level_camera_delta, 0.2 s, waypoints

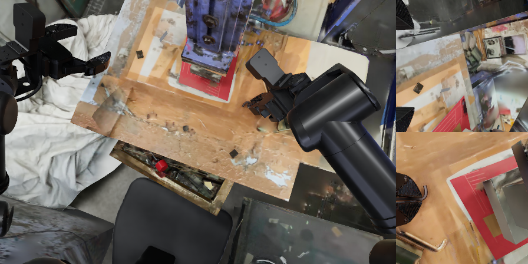R 160 730 223, -24 94 23, 69 0 72, 5. L -256 640 362, 50 60 63, 78 0 -62, 105. Camera 760, 1 98 20, 100 -1 0

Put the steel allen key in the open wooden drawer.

R480500450500499501495
